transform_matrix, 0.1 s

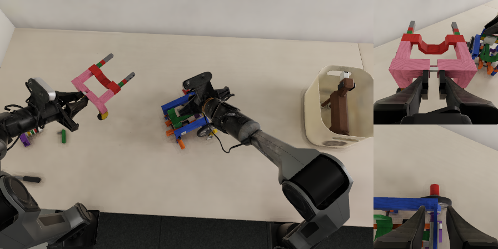R 394 -10 130, 62 31 -72, 49 -87 5, 26. L 324 318 202, 66 -55 -52, -64 -77 0, 28. Camera -3 0 878, 37 2 -93, 6 -100 0
right matrix: 0.613 0.489 0.621 0.394 0.380 -0.871 0.311 -0.010 0.693 0.046 -0.719 0.130; gripper: 0.026
left matrix: 0.395 -0.641 0.658 0.324 -0.335 -0.768 -0.546 0.318 0.856 -0.005 -0.518 0.202; gripper: 0.028

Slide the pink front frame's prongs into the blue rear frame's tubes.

right matrix: 0.609 0.489 0.624 0.403 0.378 -0.871 0.314 -0.004 0.697 0.044 -0.715 0.122; gripper: 0.025
left matrix: 0.395 -0.641 0.659 0.325 -0.335 -0.768 -0.546 0.318 0.856 -0.005 -0.518 0.202; gripper: 0.000
